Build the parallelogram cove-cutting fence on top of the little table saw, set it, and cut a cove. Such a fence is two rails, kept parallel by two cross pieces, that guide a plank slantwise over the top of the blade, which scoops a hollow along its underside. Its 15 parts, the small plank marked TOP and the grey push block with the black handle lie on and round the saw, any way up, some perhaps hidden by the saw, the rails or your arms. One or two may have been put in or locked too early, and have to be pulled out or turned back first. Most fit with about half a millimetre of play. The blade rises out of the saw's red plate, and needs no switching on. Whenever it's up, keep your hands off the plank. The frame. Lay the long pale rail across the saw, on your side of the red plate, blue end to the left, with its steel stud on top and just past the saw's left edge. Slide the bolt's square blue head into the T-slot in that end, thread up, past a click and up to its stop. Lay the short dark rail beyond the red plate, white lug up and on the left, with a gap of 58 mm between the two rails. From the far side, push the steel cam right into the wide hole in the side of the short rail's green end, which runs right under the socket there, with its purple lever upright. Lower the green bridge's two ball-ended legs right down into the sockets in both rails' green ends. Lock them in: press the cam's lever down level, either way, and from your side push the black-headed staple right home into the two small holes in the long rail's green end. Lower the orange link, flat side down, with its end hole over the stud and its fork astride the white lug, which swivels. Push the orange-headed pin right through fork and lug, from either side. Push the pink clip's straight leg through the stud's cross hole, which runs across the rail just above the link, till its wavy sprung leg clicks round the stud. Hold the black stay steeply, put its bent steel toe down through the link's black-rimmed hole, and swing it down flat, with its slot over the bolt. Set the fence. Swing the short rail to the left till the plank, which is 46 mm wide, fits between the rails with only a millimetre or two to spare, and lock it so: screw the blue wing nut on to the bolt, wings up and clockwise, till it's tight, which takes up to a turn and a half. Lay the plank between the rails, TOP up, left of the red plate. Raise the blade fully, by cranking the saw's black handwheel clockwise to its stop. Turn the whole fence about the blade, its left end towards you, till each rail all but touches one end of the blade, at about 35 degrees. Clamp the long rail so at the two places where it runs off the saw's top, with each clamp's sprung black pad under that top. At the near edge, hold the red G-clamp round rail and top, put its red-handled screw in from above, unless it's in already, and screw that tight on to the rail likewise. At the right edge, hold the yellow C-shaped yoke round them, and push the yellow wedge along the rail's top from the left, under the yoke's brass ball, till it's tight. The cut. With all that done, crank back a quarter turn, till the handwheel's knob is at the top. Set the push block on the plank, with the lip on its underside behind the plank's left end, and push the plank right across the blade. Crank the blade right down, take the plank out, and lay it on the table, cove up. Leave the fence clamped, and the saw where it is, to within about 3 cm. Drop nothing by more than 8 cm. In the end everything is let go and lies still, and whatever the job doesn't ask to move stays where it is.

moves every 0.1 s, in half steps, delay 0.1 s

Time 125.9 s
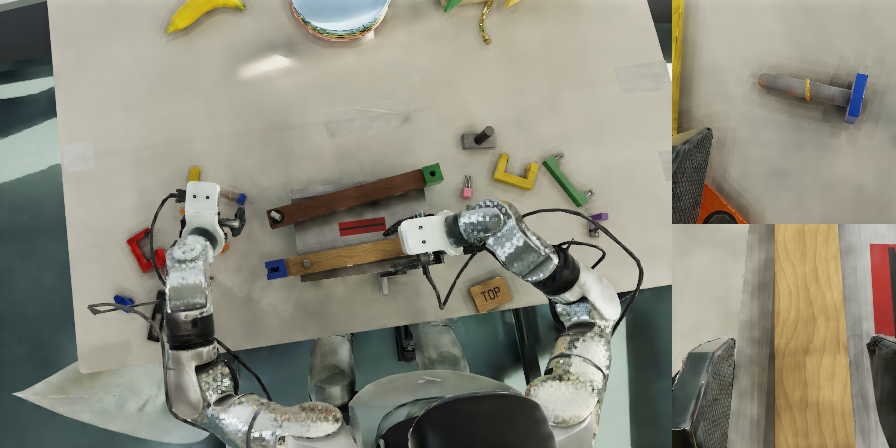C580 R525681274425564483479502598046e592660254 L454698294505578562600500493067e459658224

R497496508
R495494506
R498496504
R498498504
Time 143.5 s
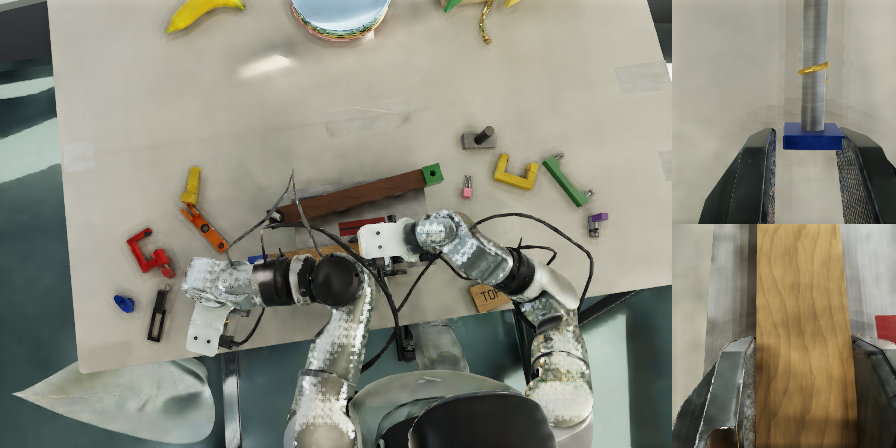C580 R510688274424563488486501599030e581666256 L458699250498598479402503522020e506645259

L498512502498488504490
L498512500498488504490
L496508502499488506490
L493504505500492504490
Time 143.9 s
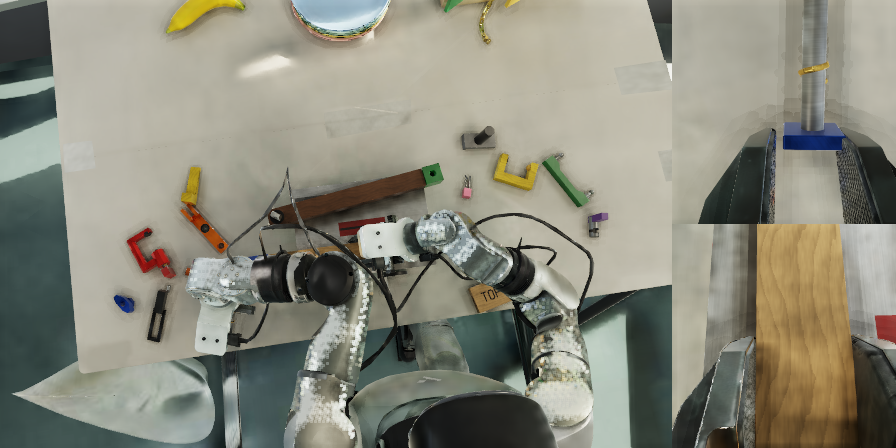C580 R510688274424563488486501599030e581666256 L459702250500598478401503513020e505643259

L491500505
L491498505
L490496503
L490496503
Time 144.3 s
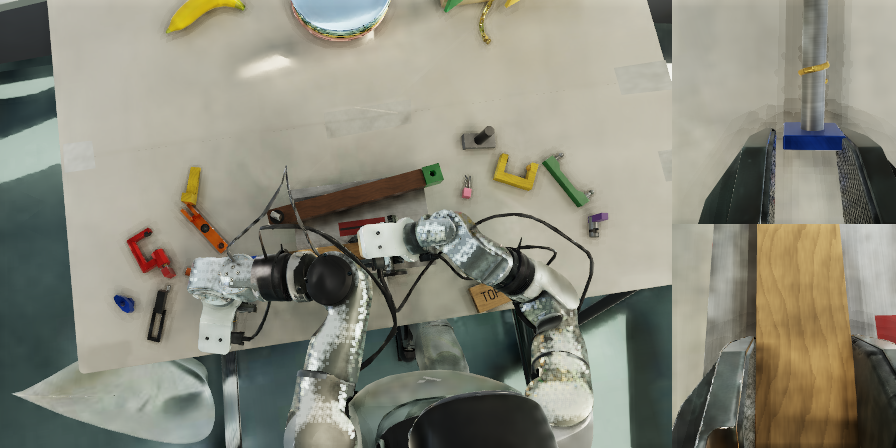C580 R510688274424563488486501599030e581666256 L460703250501598478401503510020e505644259

L490496503
L490496503
L494496503
L496498502
hold
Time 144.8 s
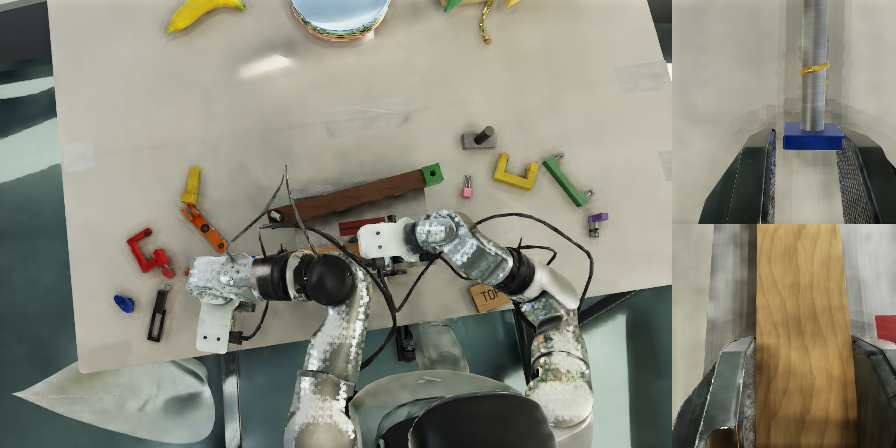C580 R510688274424563488486501599030e581666256 L459703250499598478401502510020e505644259

hold
hold
L500506502
L500512502500500502490
L500516502
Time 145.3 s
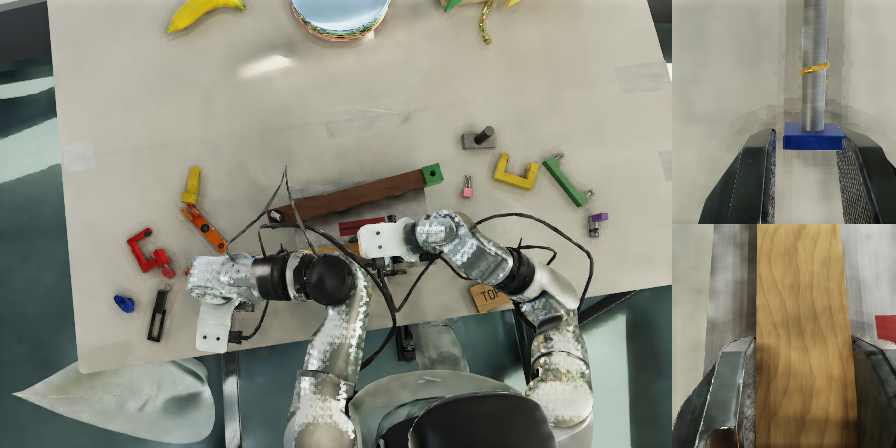C580 R510688274424563488486501599030e581666256 L458703250499598478401501511020e505644259

L502516500498500502490
L504516500
L504514500
L504512500
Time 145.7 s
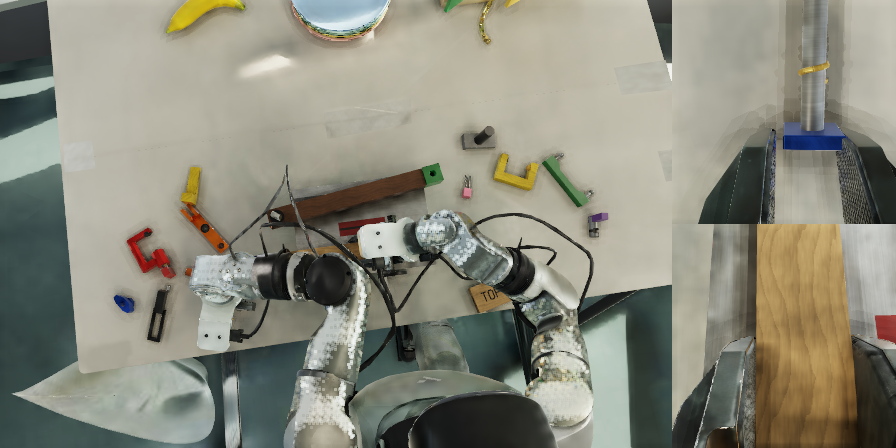C580 R510688274424563488486501599030e581666256 L458705250497597477401500511020e505646259

L506508501
L504504498
L504504498
L504504498
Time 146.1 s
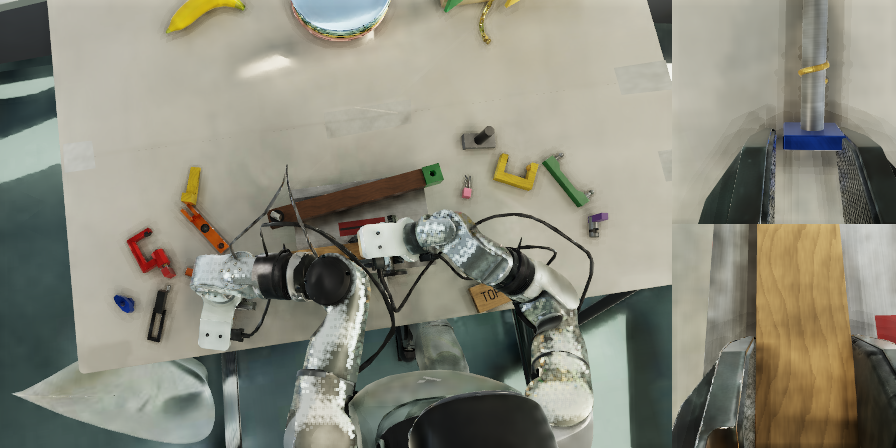C580 R510688274424563488486501599030e581666256 L458706251497597477401500510020e505646259

L504504498
L504502498
L504502498
L504502498
L504502498500500500514
L504502498500500500512
L504502500500500500509
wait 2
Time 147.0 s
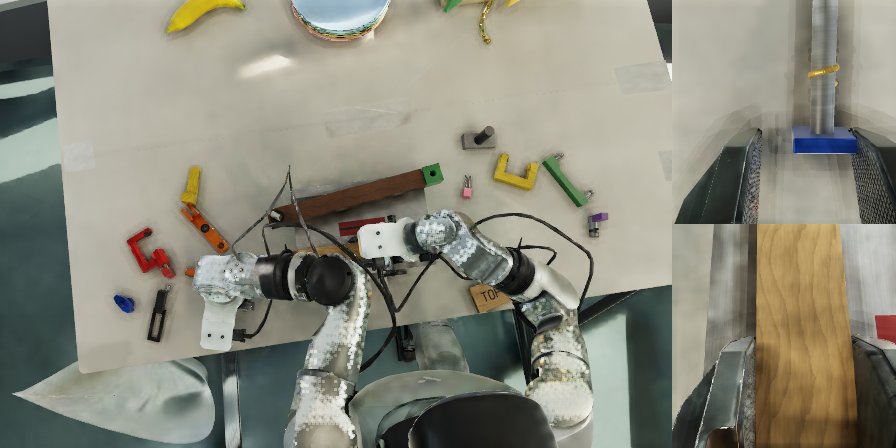C580 R510688274424563488486501599030e581666256 L459706250497597477401500510030e505646259

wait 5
L497470506
L497442510
L496426496512500499500
L494428479525500497500
L494446463535500496500
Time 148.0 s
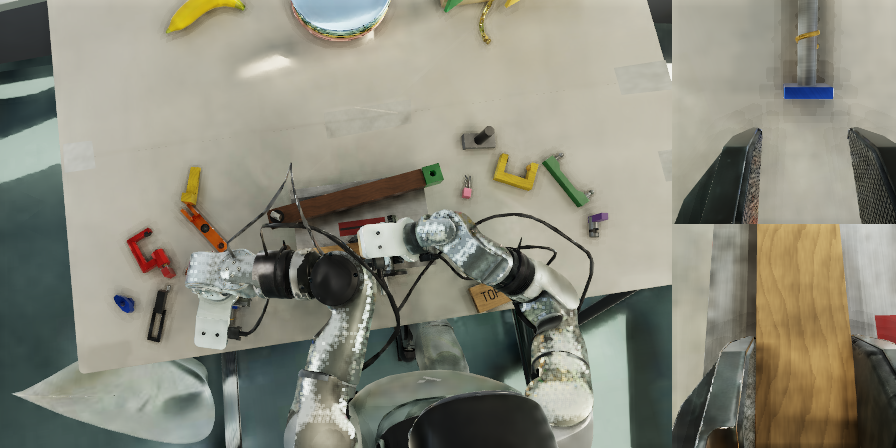C580 R510688274424563488486501599030e581666256 L458697252497599484401499510030e505641260

L496466459539502494500e453444503
L498492464541504494500e434460499
L505510470537506494500
L508518479527508495500
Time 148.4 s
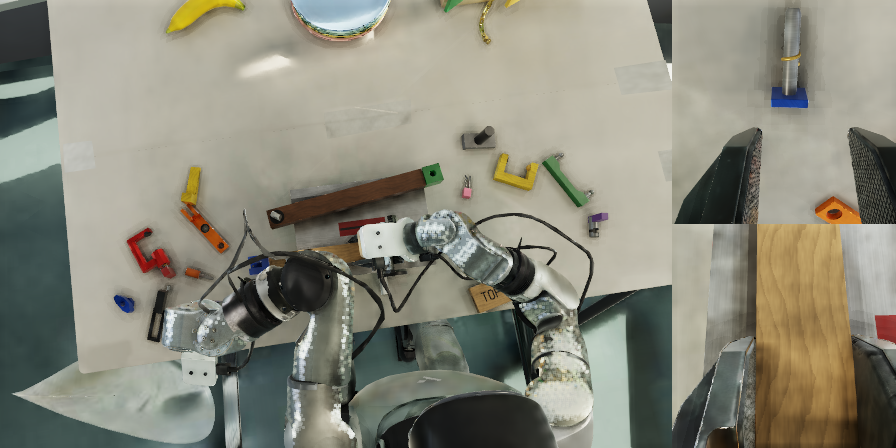C580 R510688274424563488486501599030e581666256 L456691246500600507400499507030e497632260

L505516488523506496500
L503516492518506498500
L503516492516504498500
L503516494514504498500
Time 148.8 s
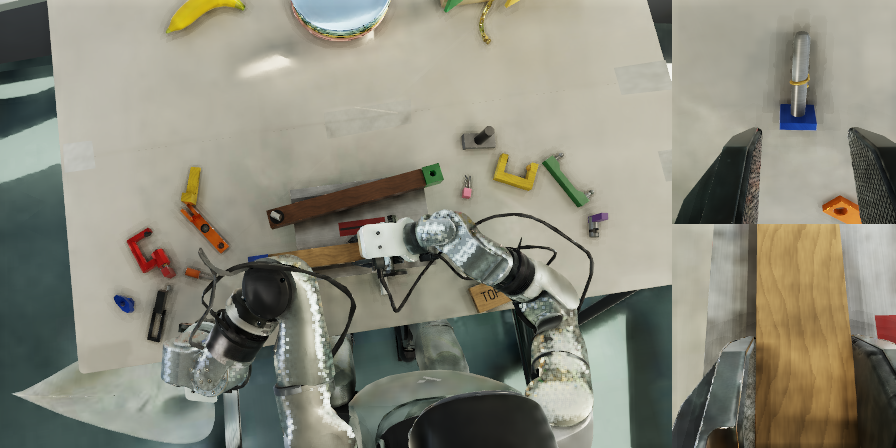C580 R510688274424563488486501599030e581666256 L456693242502598520400500509030e487633259

L503516494514502498500
L503516494514502498500
L505512494510502499500
L504508498506502499500
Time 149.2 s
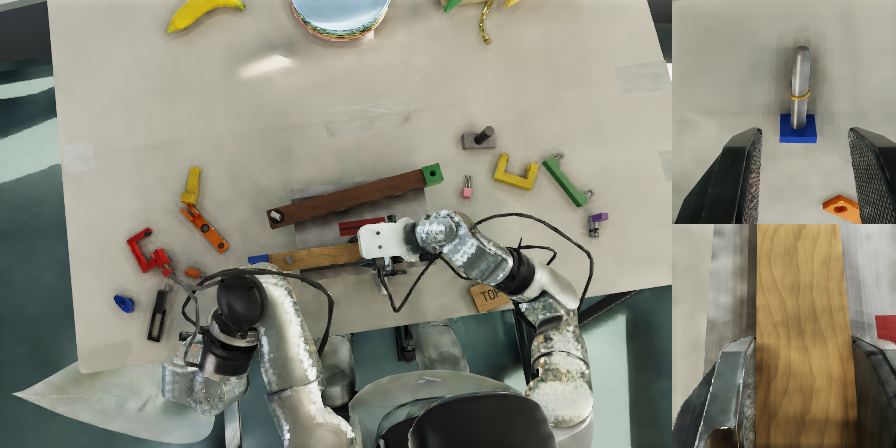C580 R510688274424563488486501599030e581666256 L456696241504596528400501510030e480634256

L504504500
L502504498
L502504498
L502504498
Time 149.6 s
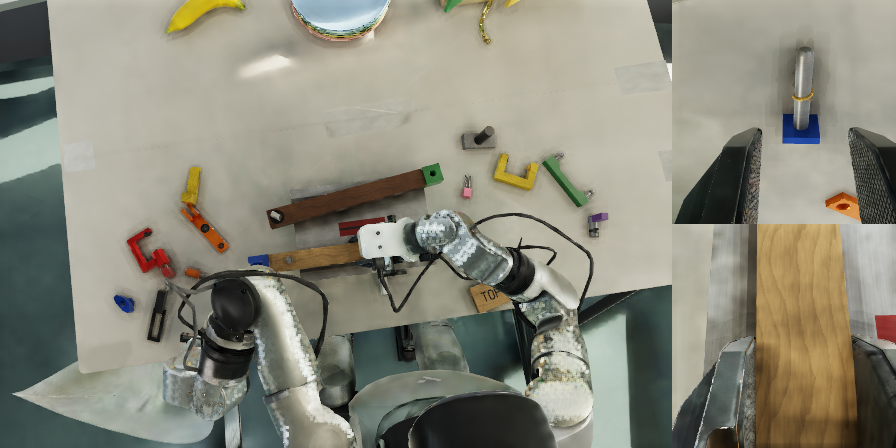C580 R510688274424563488486501599030e581666256 L457696241504595530401501511030e479635256

hold
hold
hold
hold
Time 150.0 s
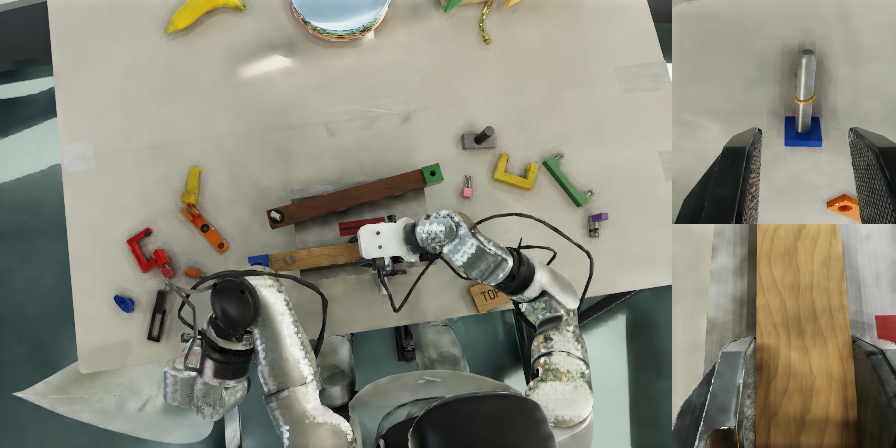C580 R510688274424563488486501599030e581666256 L457696241504595530401501510030e479635255

L500512504500502500495
L499526508500502500495
L499532512
L501530512
L501522510
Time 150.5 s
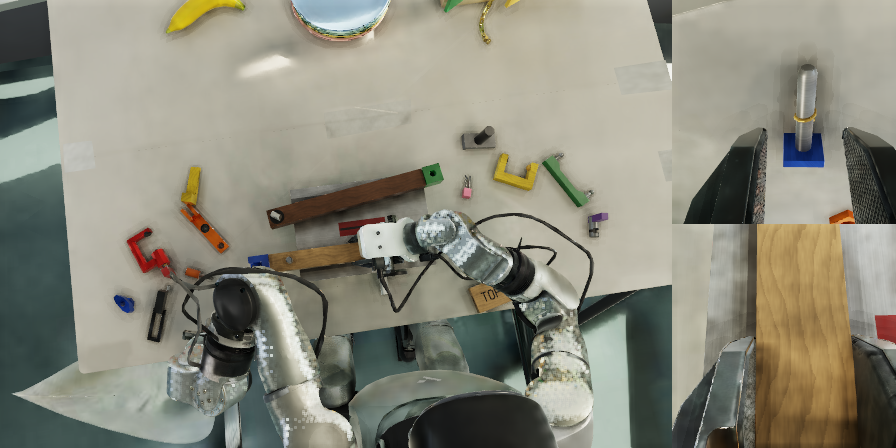C580 R510688274424563488486501599030e581666256 L457700242504595530401501511026e479638255

L501520508
L501518508
L501516506
L501516506
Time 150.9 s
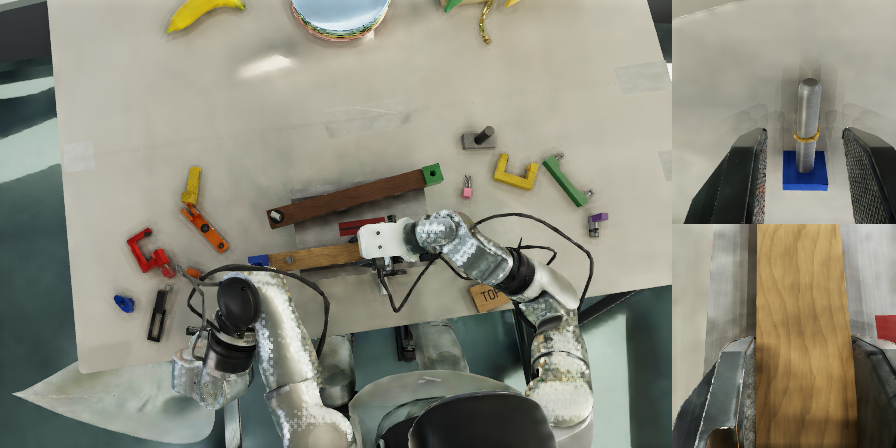C580 R510688274424563488486501599030e581666256 L457704243504595530401501511026e480640256

L501516506
L501514506
L502508504
hold
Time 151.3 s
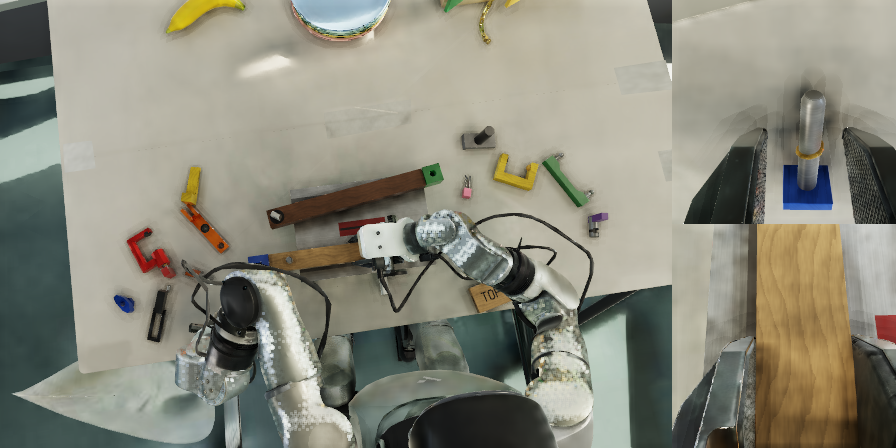C580 R510688274424563488486501599030e581666256 L457706244504595530401501511026e480641256

Le494494497
Le494494497
L506500501
hold
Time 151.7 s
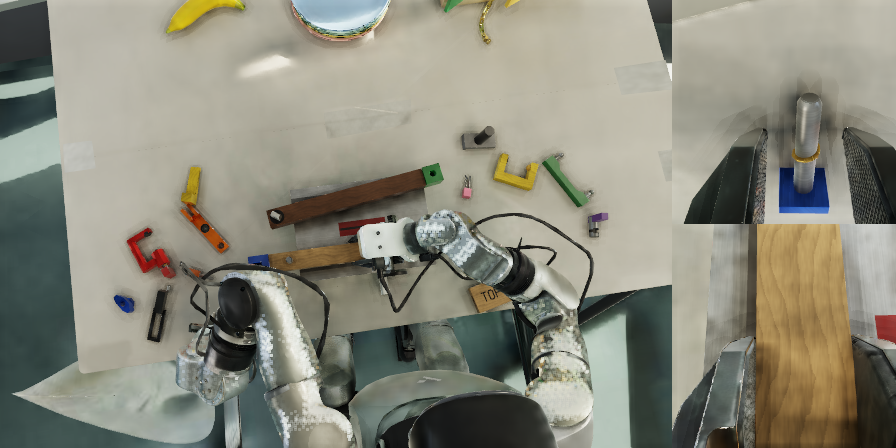C580 R510688274424563488486501599030e581666256 L457707244504595530401500511026e480641256

hold
L500500500502502500474
L500500500502502500474
L500500500500500500487
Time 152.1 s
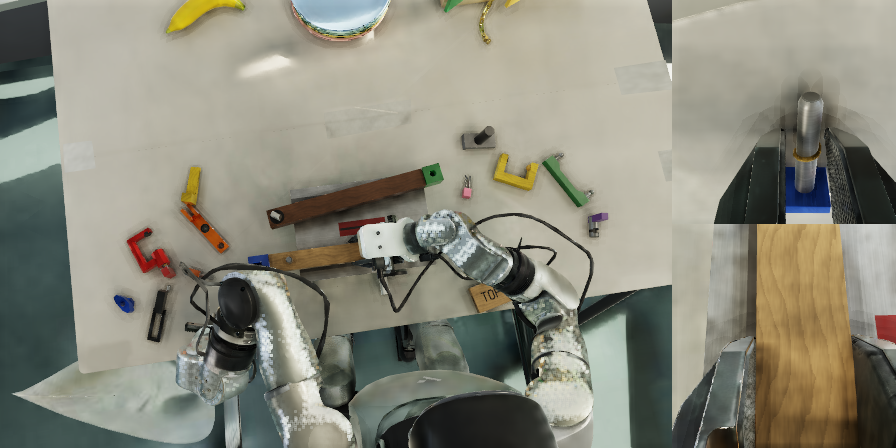C580 R510688274424563488486501599030e581666256 L457707244504595531401500511010e480640256

L500500500500500500493
L500500500500498500493
L500500500500500500493
hold
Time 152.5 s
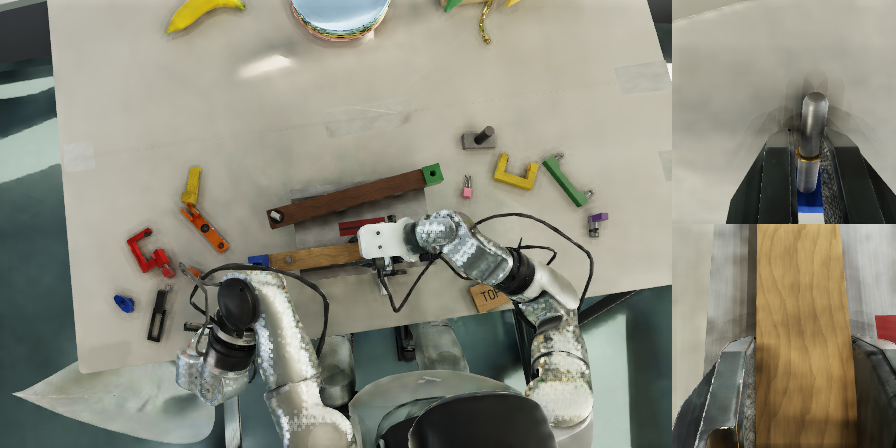C580 R510688274424563488486501599030e581666256 L457707244504595530401501512008e480640256

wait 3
L500480500
L500460500
L498466498
L497484494
L496496496
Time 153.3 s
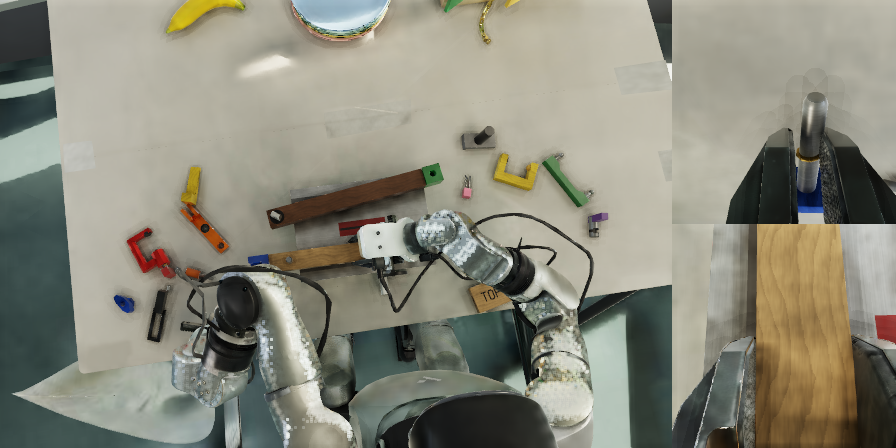C580 R510688274424563488486501599030e581666256 L457702244504595531401501512008e480637256

L498496498
L498498500
hold
hold
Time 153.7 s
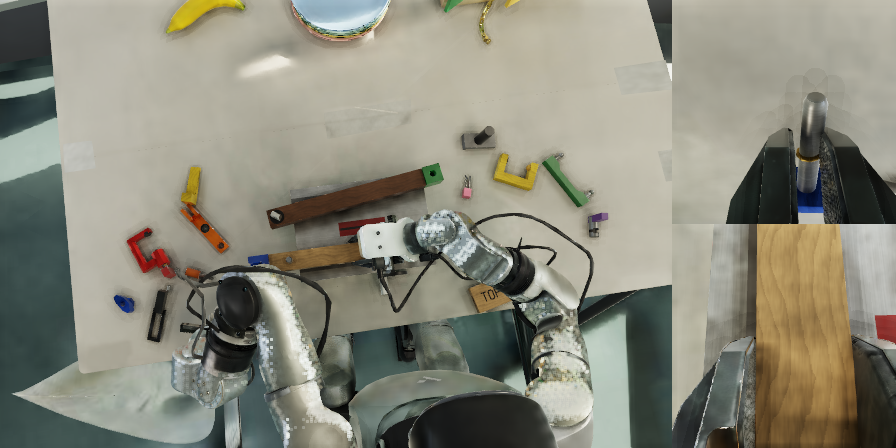C580 R510688274424563488486501599030e581666256 L457702244504595530401501511008e480637256

L494498495500498502493e498502500
L484500482495496506493e496506498
L466500462487490513493e492514495
L448500440480482522493e490520495
L430494418471476529493e487528491
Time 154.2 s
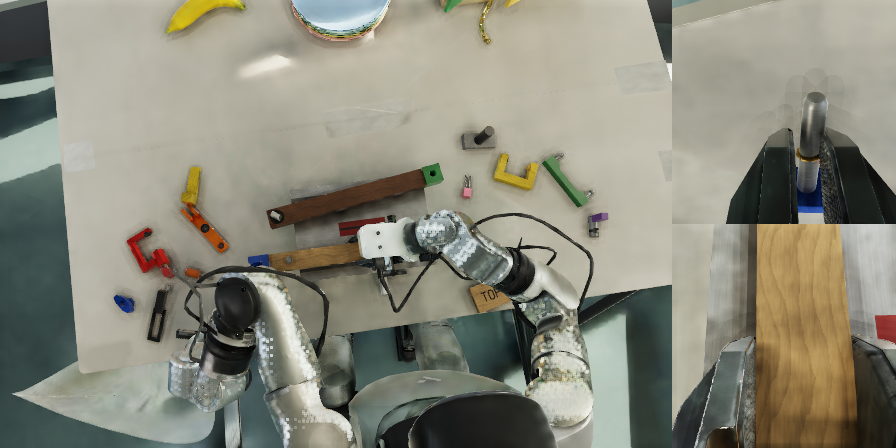C580 R510688274424563488486501599030e581666256 L454702240501597526400498508008e479639255

L417484396466472537493e483536488
L407468375459470544493e480542482
L398446360452468551493e478544478
L397420350447468559493e477546473
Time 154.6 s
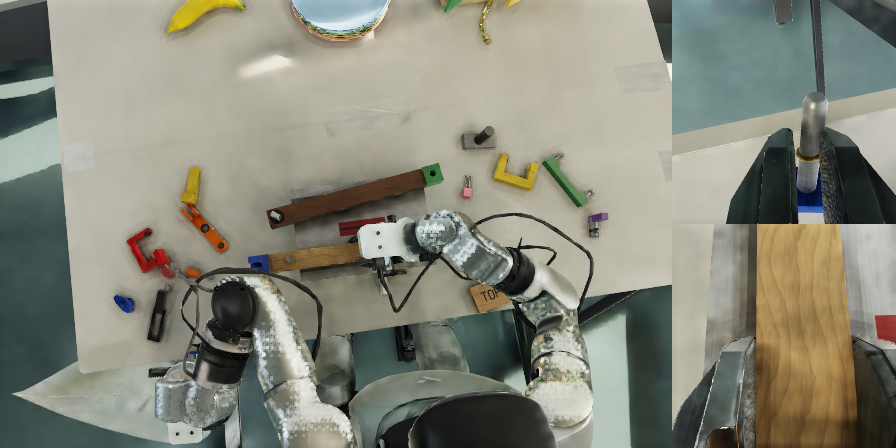C580 R510688274424563488486501599030e581666256 L441699221478598502403478496008e476645253

L398390346441468566493e475550467
L404356347436472572493e474552461
L415322360431476577493e475552453
L428288382429482583493e474550447
